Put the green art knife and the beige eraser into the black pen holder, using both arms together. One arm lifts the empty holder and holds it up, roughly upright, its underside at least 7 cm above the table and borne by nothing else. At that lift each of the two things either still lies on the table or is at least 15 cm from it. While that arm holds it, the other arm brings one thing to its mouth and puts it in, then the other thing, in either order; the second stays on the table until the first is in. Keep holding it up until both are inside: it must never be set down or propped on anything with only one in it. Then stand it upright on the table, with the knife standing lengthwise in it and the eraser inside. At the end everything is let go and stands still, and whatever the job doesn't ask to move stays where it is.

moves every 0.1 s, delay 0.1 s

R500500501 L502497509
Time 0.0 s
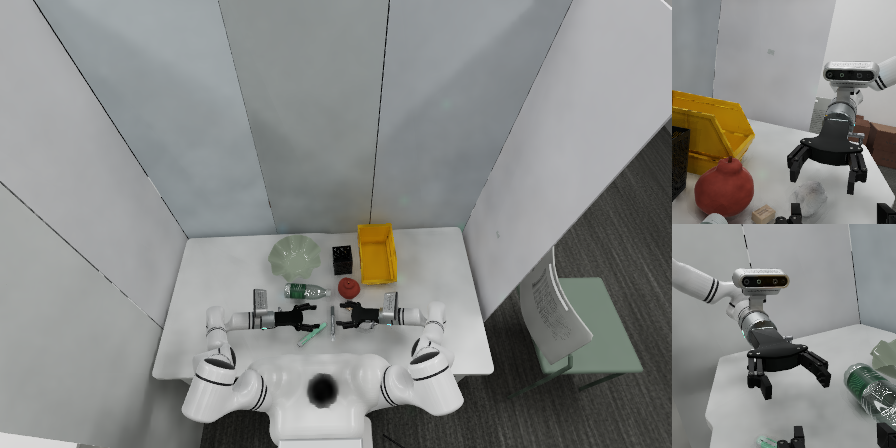C556 R499816372404526513518515597062e561762324 L481813369596523514519483403062e418762319

R501500502501499499500 L505493519500499501500
R501501503502497497485 L506490529500496503467e506500503
R502501502502496496485 L507490530499495504467
R502501502503496495490 L509492528498494504479
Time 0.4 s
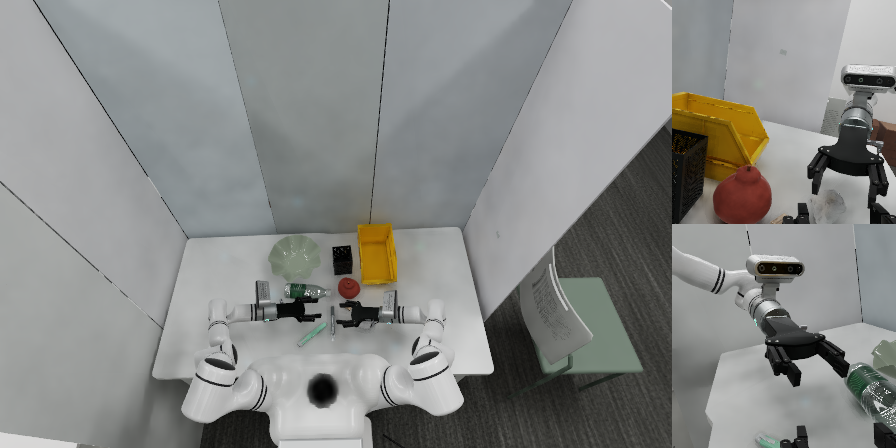C556 R499816373405528511516513598054e561762325 L483810378595526518523482404042e419762320

R502501502503495494500 L508493529498492505495
R500501501503494495500 L509494529497490507500
R500500501503494495500 L509497528496489508500
R501501502504495494500 L509498529496487509500
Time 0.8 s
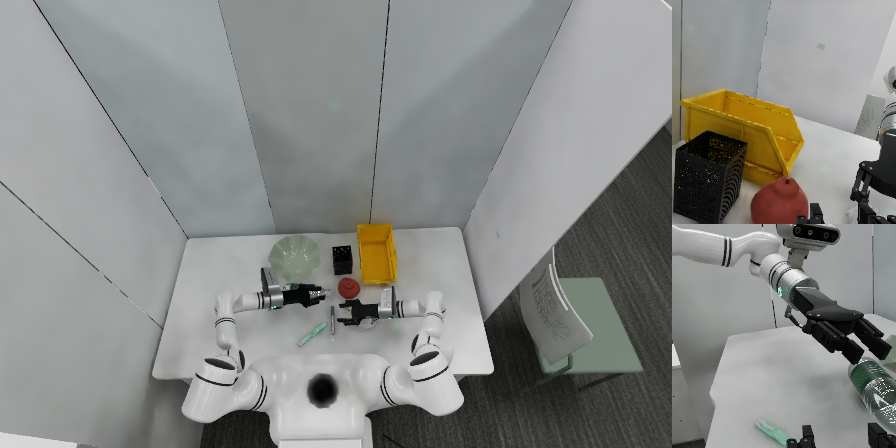C556 R500817373406535506509508599048e561761327 L486807390589535528536480409029e424764317

R501501502504495494500 L508498530496486510500e505505488
R500501500503495495500 L509498529495485510500e501503493
R501500501503495495500 L504499531495484510500
R501500502503494495500 L504501532495485510500
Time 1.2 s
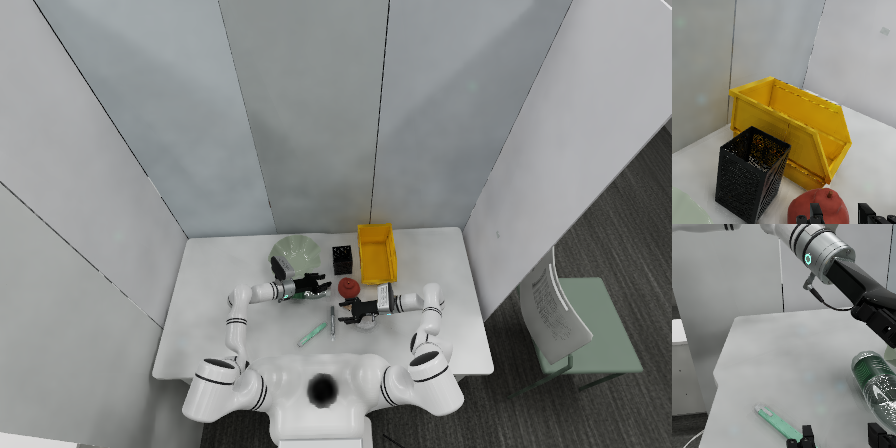C556 R500817374409542502503503600048e561760328 L489806402576550542558479421029e428766315

R501500502503494494500e505495506 L509500531495486510500
R502501503503495494500e505497504 L510499530495487510500e507491521
R503500505504496495500 L509500529495487510500e508488525
R502501503504495495500 L504501527495486511500
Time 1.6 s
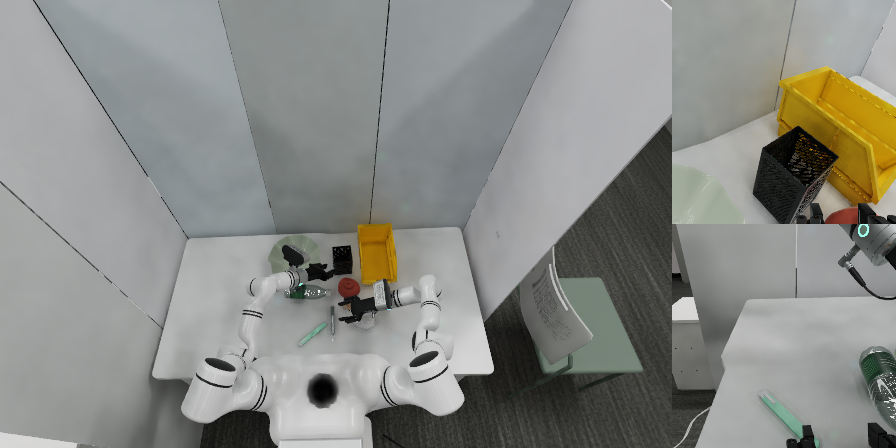C556 R500817375413549496495499600048e561759330 L492808414558564551576480439029e433764320

R501500503504495495500 L504500523495486511500
R502501503503495494500 L507501517495487509500
R502500502503495494500 L507501514496487508500
R502500502503495494500 L504501512496486508500
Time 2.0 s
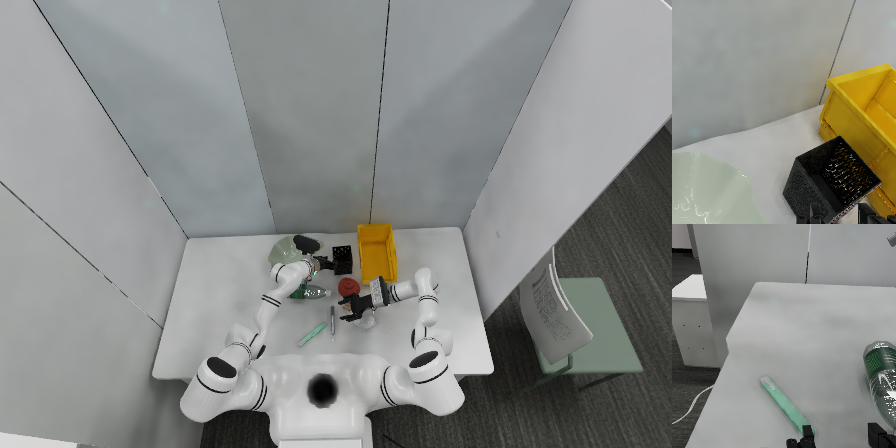C556 R501818376417555493488494599048e561758332 L493809423536575556590486459029e439757330

R502501502503495495500 L505499511497486508500
R502501502504494495500 L505499509499487507500
R502501502504494494500 L504499508501489506500
R501500502503495494500 L502500507503490505500
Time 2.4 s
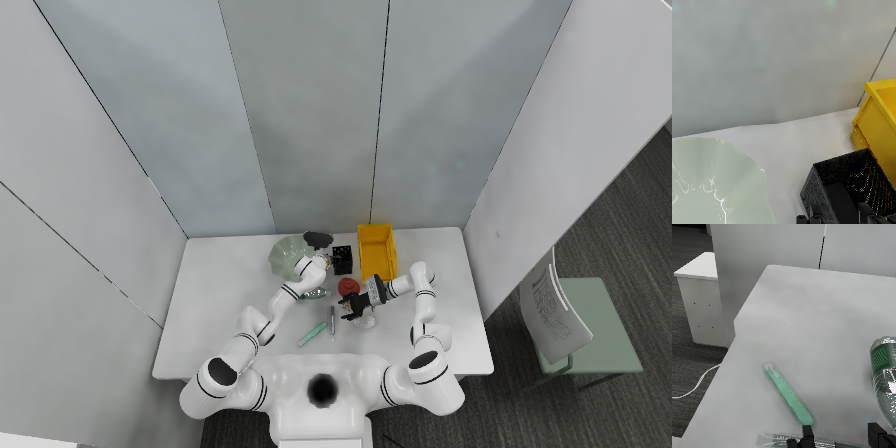C556 R501818377422562490480491598048e560756334 L494810427517579558598493481029e446750337

R501500503503495494500 L503499507505491504500
R501500502502497497500e505496504 L503498504503496502500
R502500502502497497500e506496503 L501497506505498502500
R504500504502498497500 L499499508508495502500
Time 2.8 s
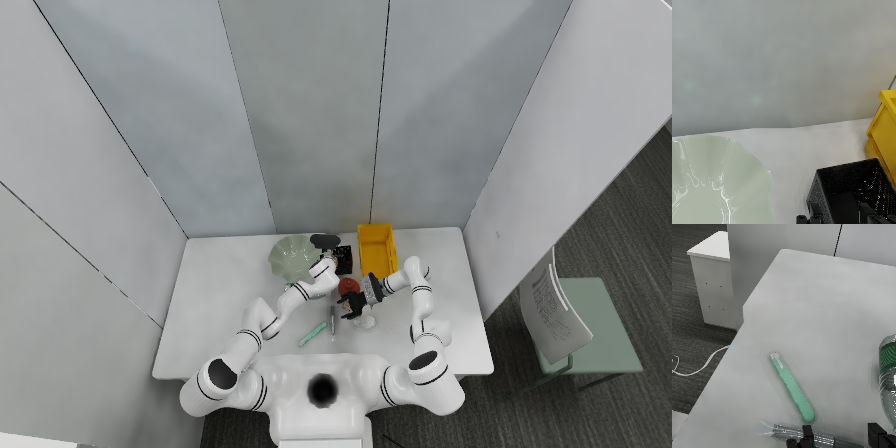C556 R501818377427567487473489596048e560755336 L494810429507578562600498491029e450746340

R502500503502498498500 L501498506508497501500e493495506
R501500502501499498500 L500499505508500501500
R501501502501499498500 L496498509511498500500
R501500502 L500501504507499500500
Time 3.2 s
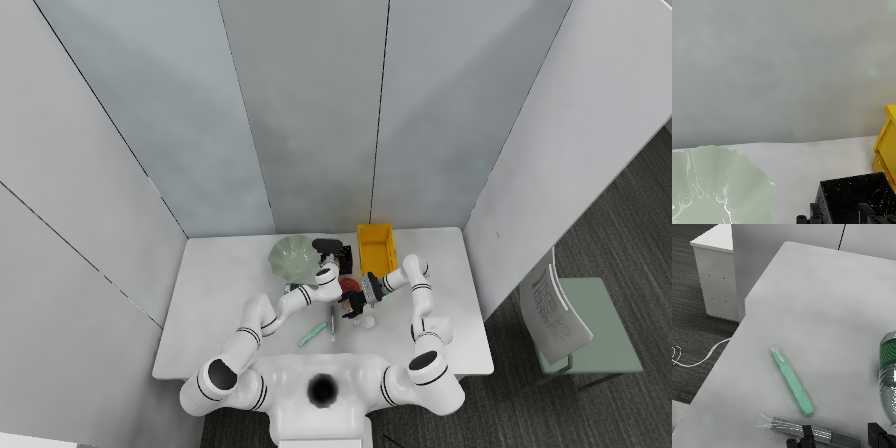C556 R502818378429569487471488595048e561754337 L495810431504570572600500495029e449744342

L498499504
L498498503e499495504
L500498501e498496504
L499498502
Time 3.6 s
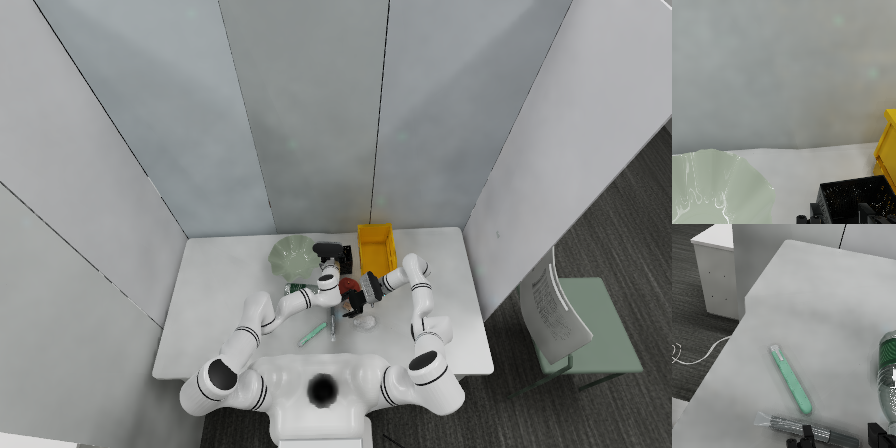C556 R502818378430570487471488595048e561754337 L495811431503567574600500496029e448744343

L500498501
hold
hold
hold
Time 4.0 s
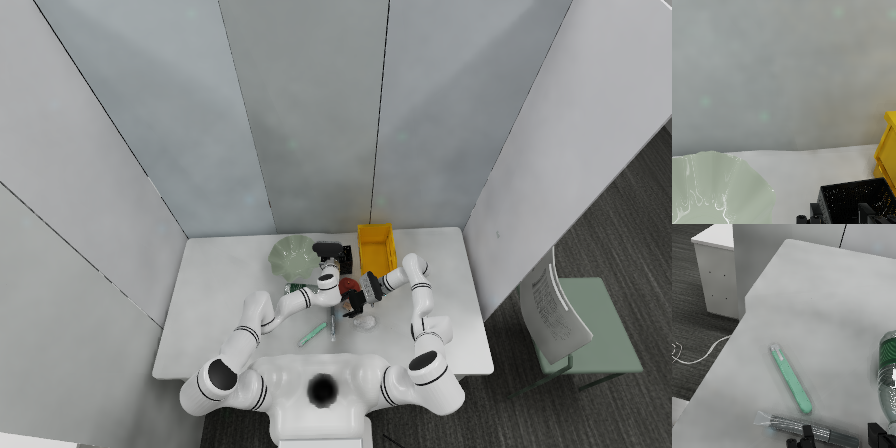C556 R502818378430570487471488595048e561754337 L495810432503567574600500496029e448743343

hold
L499505502
L500510504
L501512503
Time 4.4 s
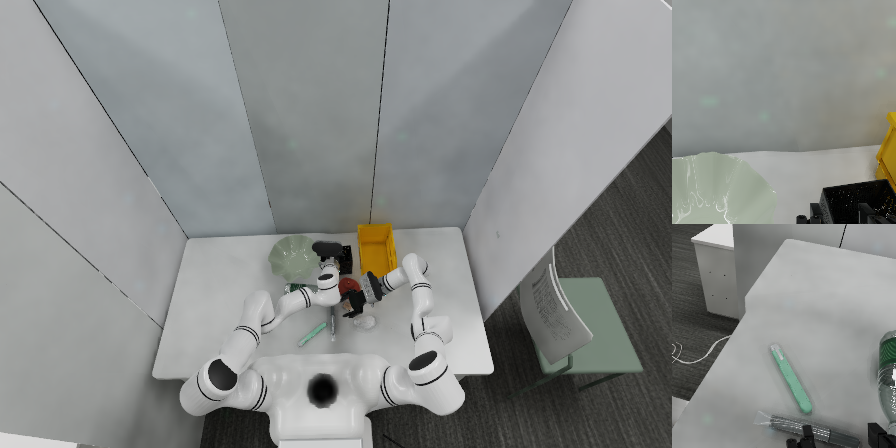C556 R502818378430570487471488595048e561754337 L494811433503567574600500496029e448743343

L504510502e510492503
L503509502500499500500e509490504
L500505505
L502505502
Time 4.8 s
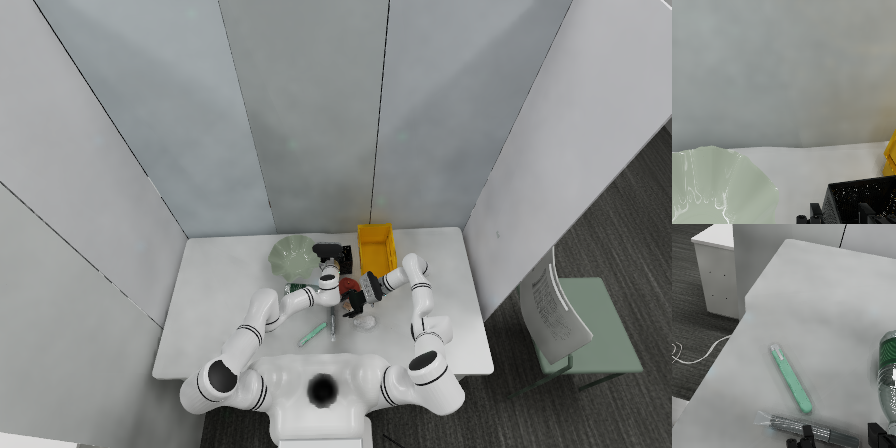C556 R502818378430570487471488595048e561754337 L494815434502567575600500497029e452741344

L503507500
L503507500
L503507500e508493502
L504507500e508492502
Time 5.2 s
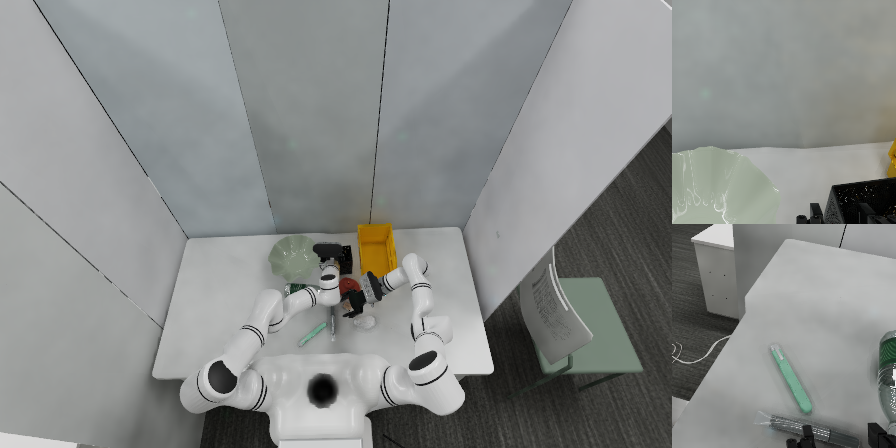C556 R502818378430570487471488595048e561754337 L494818435502567575600501497029e454740343

L502504504
L501503502500500500471
L504503497499501500471
L503502498499501499484
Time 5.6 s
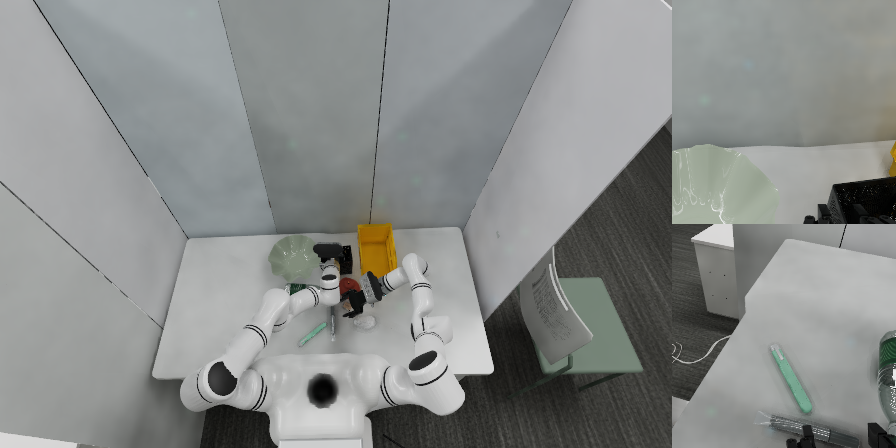C556 R502818378430570487471488595048e561754337 L494819436502567575600501497010e457738343

hold
L498501500
hold
hold
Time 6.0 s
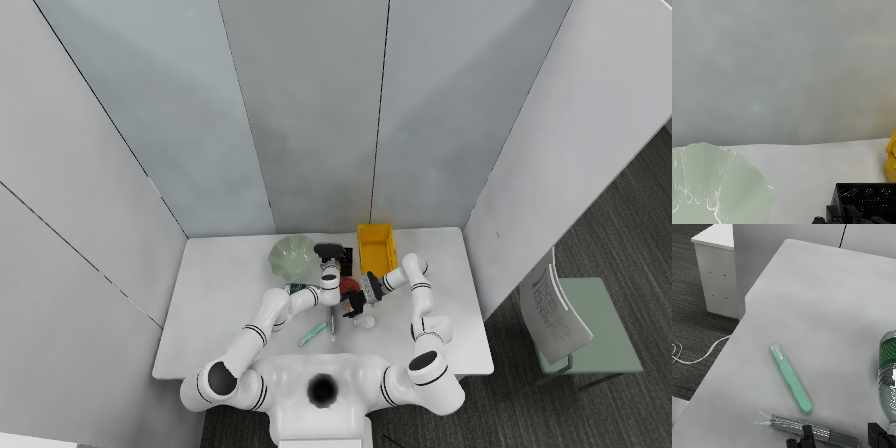C556 R502818378430570487471488595048e561754337 L495819436503567574600500496004e457738343

hold
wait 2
L499489499
L499477499
L497466504
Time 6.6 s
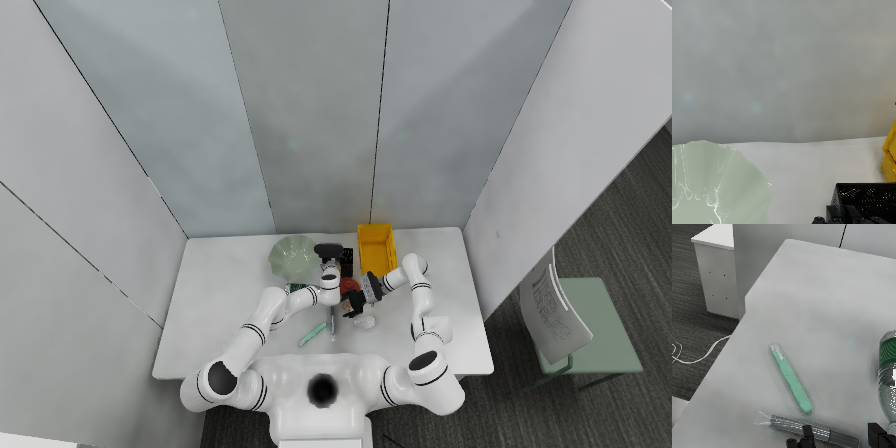C556 R502818378430570487471488595048e561754337 L496817434503568574600499496004e454737345

L495462505
L498462504e488476514
L494463497502501501498e479477514
L490464491502503501498
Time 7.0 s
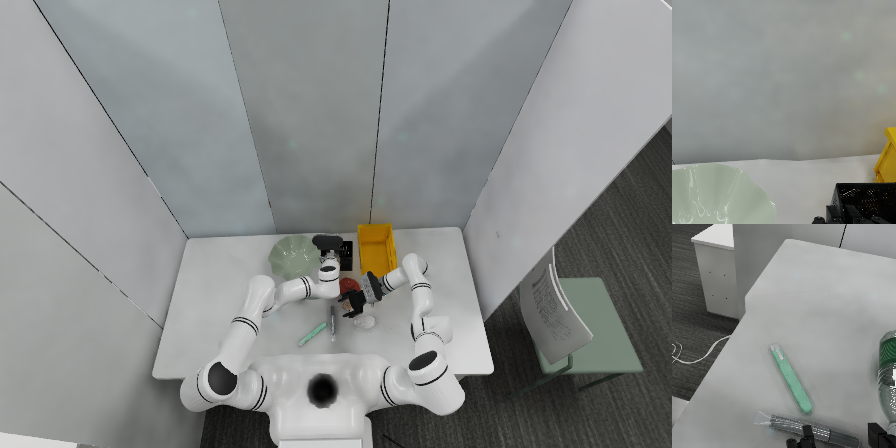C556 R502818378430570487471488595048e561754337 L495803434503568574600499496004e447731350

L488477494
R501504503502496497500 L482487490501504501498
R502507506504493493500 L483492479500510500498
R502507509507491490500 L476495477500513500498
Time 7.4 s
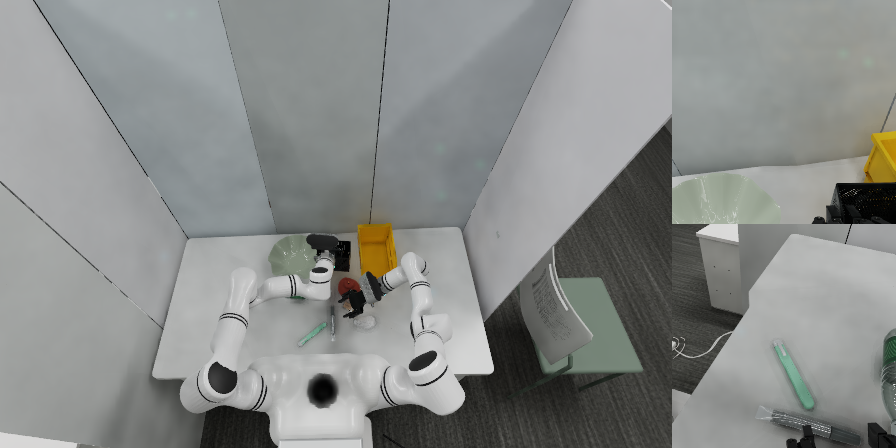C556 R503820379433572486467488594048e560752339 L492795428509567573599500488004e435726353

R502508509508488488500 L472496479501515501498
R502508508508487488500e492487514 L475499478501517501498
R501507508508487488500e491488512 L476500478501518500498
R502507509508488488500 L478501480501518500498e447492477
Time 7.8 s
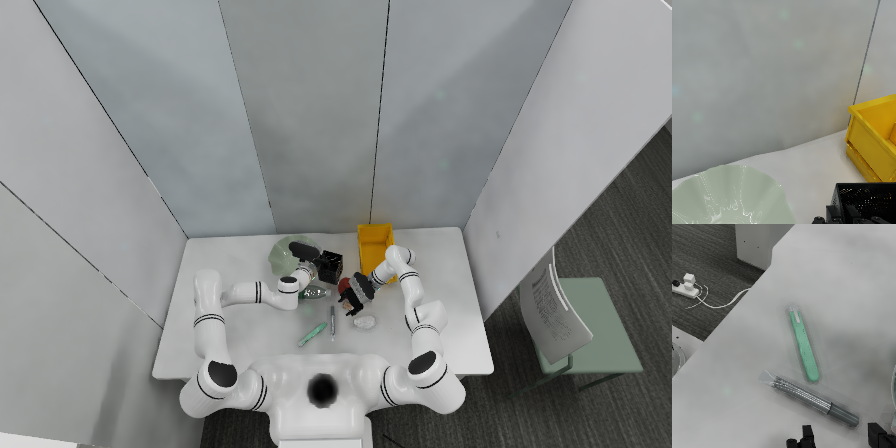C556 R504824381449584484449486585048e556748344 L484795417526567569594500465004e412724350

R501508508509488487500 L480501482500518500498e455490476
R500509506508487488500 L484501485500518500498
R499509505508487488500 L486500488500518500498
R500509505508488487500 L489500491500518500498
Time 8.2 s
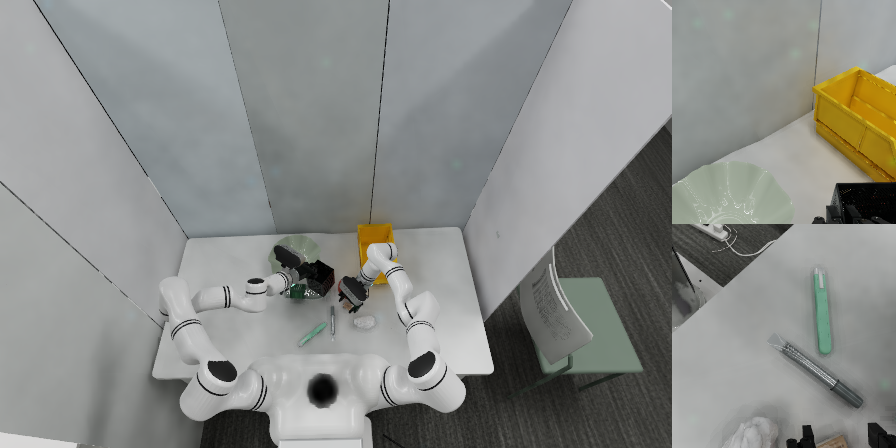C556 R506827385469594487433488573048e551745347 L478796409544567559580500440004e396718343

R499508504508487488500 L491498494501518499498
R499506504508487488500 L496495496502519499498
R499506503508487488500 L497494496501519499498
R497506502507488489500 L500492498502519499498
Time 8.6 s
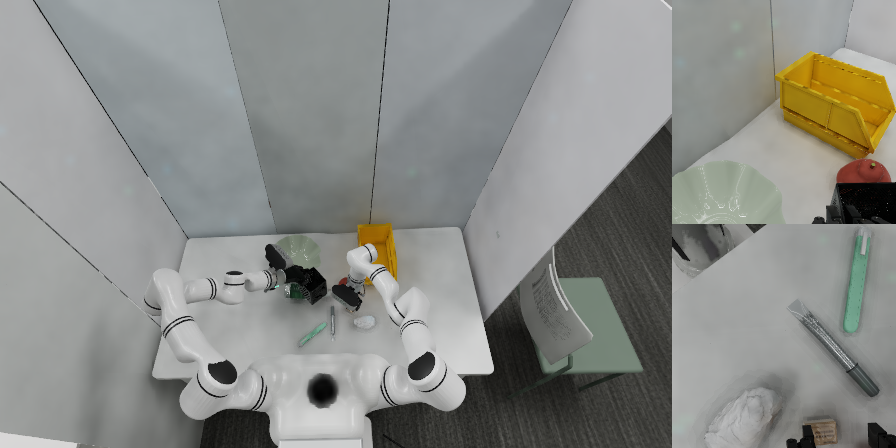C556 R508831387489599494419495558048e544744347 L473798405558568545562499422004e394706342

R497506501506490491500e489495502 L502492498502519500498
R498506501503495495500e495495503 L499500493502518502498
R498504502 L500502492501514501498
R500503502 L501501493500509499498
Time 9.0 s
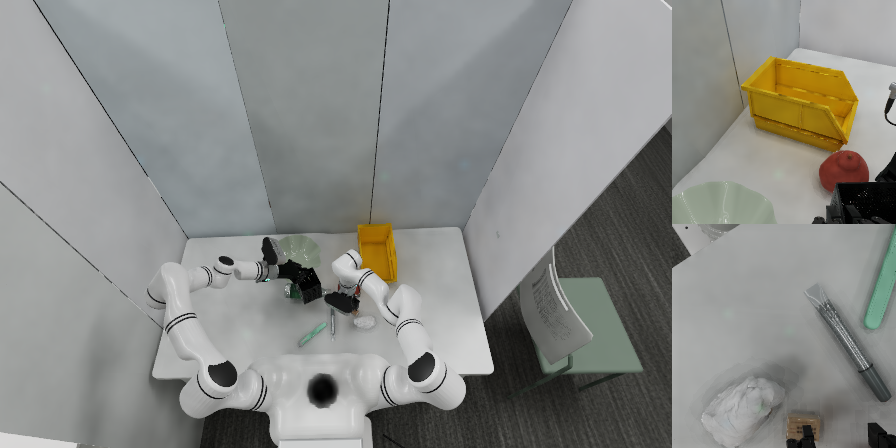C556 R507833387500600500413500549048e540743348 L472796404567567532542501409004e396703344

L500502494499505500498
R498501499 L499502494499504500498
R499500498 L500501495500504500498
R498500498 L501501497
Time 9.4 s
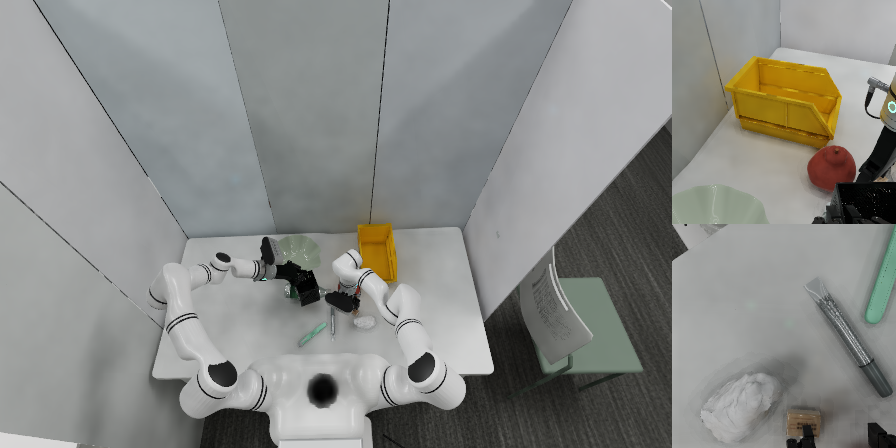C556 R507834388500600500413500549048e540742348 L471797402569567527536500407004e397704345

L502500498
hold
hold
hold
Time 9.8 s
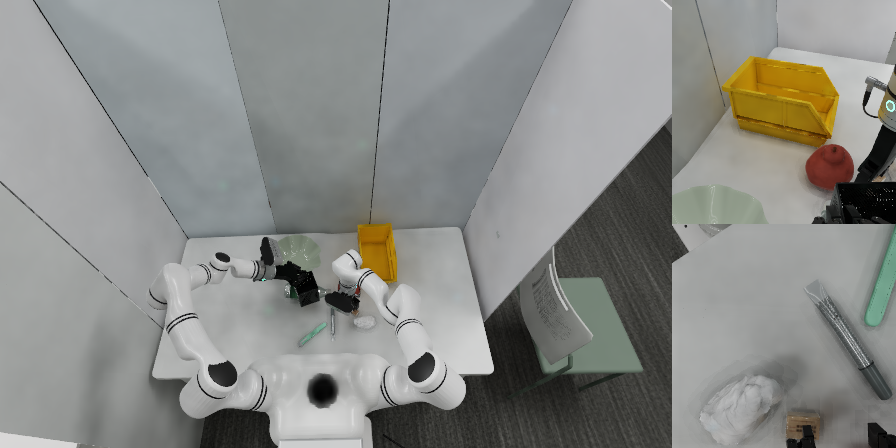C556 R507834388500600500413500549048e540742348 L471797402570567526535500406004e397704345

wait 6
R501499499500504501487
R501499498500509501487
R504499498500514501491
R504498499499517502500
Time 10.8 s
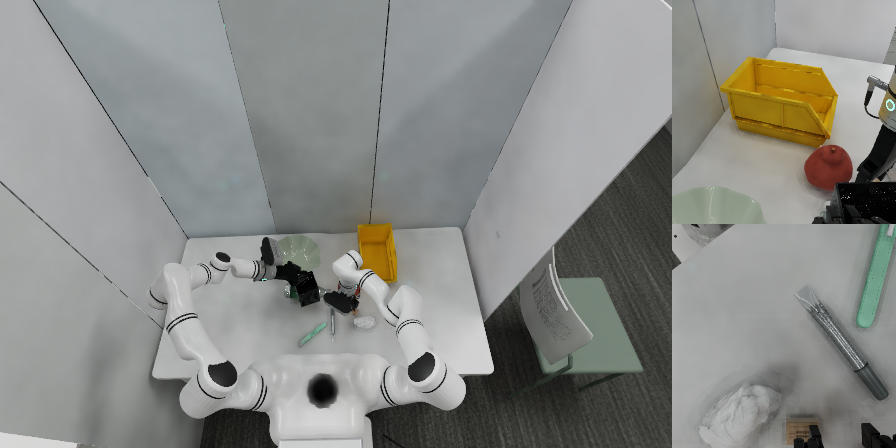C556 R507833387499600500418499557036e541743347 L472797402570567526534500406004e397704345

R505498499499518502500
R505498499500519501500
R504499498500519502500e513502500
R504499498499518502500e514501500
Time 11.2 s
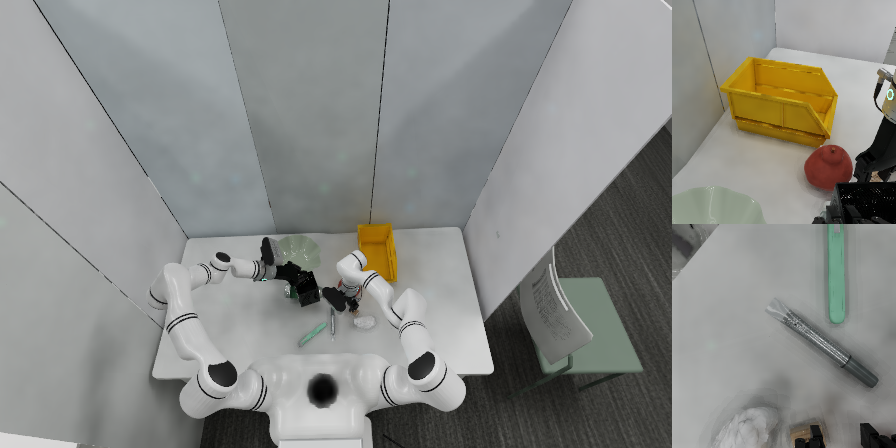C556 R507832386496600500436497577035e544746346 L472797402570567526534500406004e397704345

R505498500499518502500
R504498499500518502500
R505499498500518502500
R505499498499518502500
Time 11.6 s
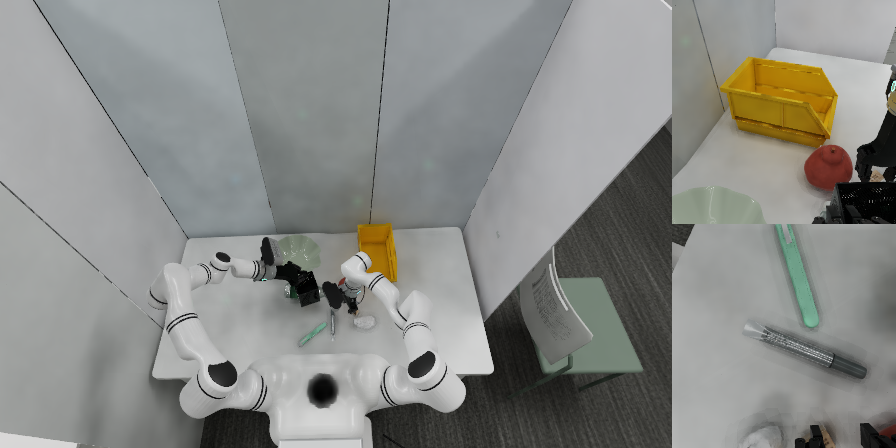C556 R508832385492600501460496591035e549747345 L472797402570567526534500406004e397704345

R505499499499519502500
R505500499500518502500e512502497
R505500498500518501500e513502497
R506499500499518502500
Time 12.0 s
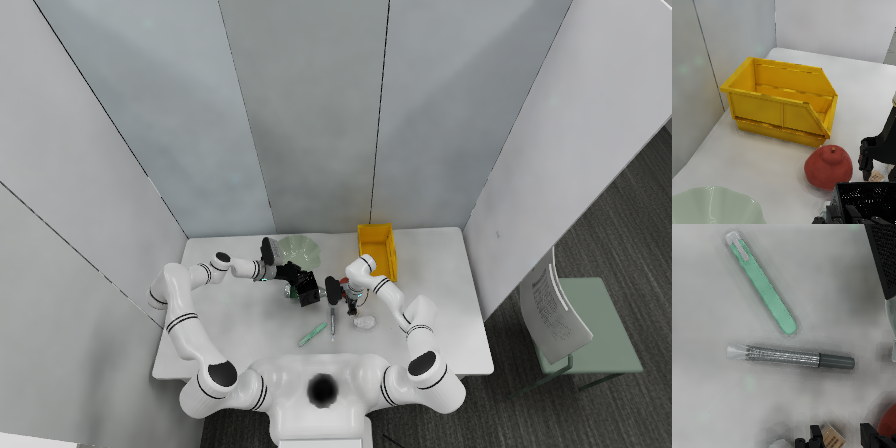C556 R509831384490599502487496599035e552749343 L472797402570567526534500406004e397704345

R506500500500518502500
R507501500500519501500
R505501499499518502500
R504501499499518502500
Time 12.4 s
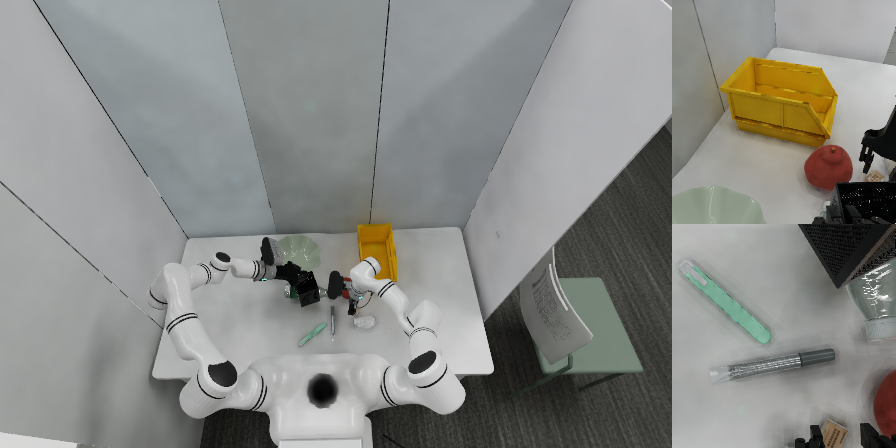C556 R510831385488599505514497599035e555751341 L472797402570567526534500406004e397704345

R505502500499519502500e509502496
R504503500500518502500e509502497
R505502503500518502500
R505502503500518502500
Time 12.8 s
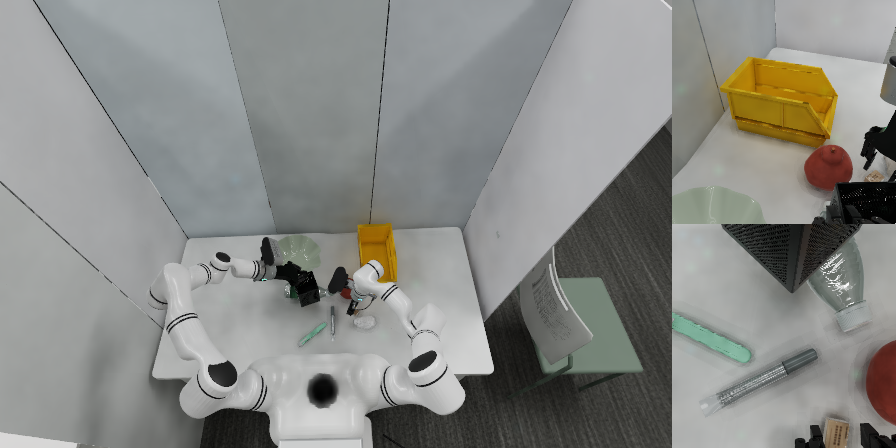C556 R511831384486599508541499591035e557753339 L472797402570567526534500406004e397704345

R503502502500515502500
R502503501500512501500
R502502501500506500500e504498501
Re505497503
